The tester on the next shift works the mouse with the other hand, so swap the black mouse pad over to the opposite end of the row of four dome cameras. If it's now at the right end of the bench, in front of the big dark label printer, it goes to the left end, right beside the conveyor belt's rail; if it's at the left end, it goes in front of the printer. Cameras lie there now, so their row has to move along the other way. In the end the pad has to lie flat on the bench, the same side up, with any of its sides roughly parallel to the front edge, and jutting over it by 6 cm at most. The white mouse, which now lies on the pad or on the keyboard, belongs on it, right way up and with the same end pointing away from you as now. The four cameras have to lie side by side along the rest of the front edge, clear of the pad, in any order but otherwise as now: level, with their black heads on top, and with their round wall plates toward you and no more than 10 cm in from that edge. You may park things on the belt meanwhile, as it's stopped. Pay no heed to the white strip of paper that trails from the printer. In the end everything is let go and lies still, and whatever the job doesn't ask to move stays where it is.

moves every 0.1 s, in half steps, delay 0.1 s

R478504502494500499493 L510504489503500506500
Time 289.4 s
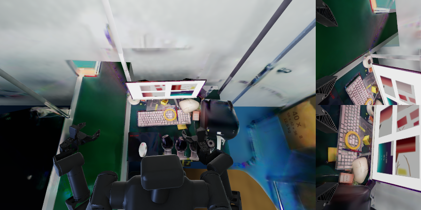C566 R565769332487560579599500516108e595752214 L402764333533556576591500459108e418751213

R460508504488502498493 L518506478507502513500
R436500514487502500480 L528512467509502518491
R426498520486502502483e448536617 L530514464511500522491
R428500521486502502488 L532514465509502518492
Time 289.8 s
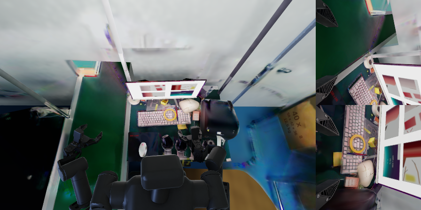C566 R555771332490568573599500514091e588758228 L406765328526554580590515460103e424750205

R425508515482502500481e506502596 L533516463507502517490e532470426
R414510514479500501485e609458611 L533514463509502521493e528458420
R419516508477498497489 L536518458508504520495
R432518505480498492481e658362673 L535518459508504520492
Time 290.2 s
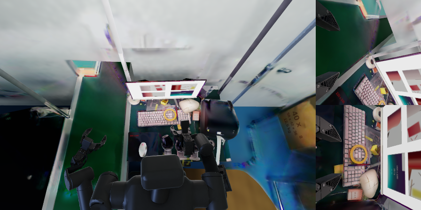C566 R539772334489577563599505511074e596752250 L412767322520552583586531460094e432744190

R434522506479500489485e599346691 L536516460509502521493e522438428
R439520509479502489489e537358680 L536516460510502519495e508426428
R439516513479502489481e491376660 L539522455508504520491
R438512519480502490484e457402633 L536520458508504520493
